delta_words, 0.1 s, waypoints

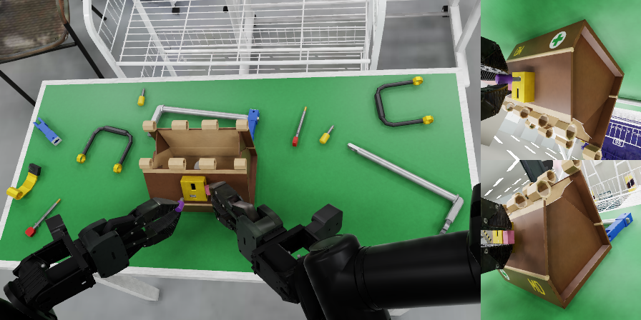R -173 761 286, -64 35 68, -8 85 -52, 16. L -243 756 258, 74 36 57, 3 -86 50, 13. Camera 915, -15 90 41, 99 16 0

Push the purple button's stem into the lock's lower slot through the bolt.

R right 1 tipaway 0 close 16 L right 12 up 1 near 2 tipaway 0 close 13
